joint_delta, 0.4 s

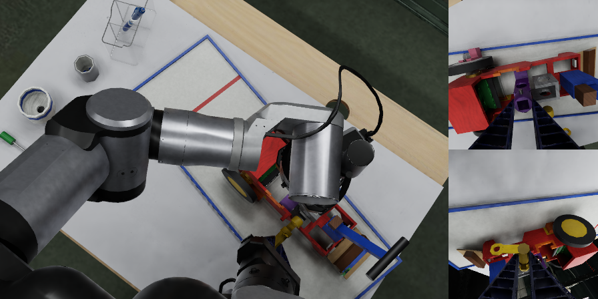R joints -60 -28 100 -112 -8 79 -136, 284 -10 89, 45 16 -88, 18 95 26, 16. L joints -62 17 -58 -68 50 82 51, 388 9 107, 9 -4 -100, -35 -94 1, 27. Camera 146 -2 1197, 19 14 -97, 59 -81 0

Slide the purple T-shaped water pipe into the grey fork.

R500500500500500500500484 L500495496495497503490473
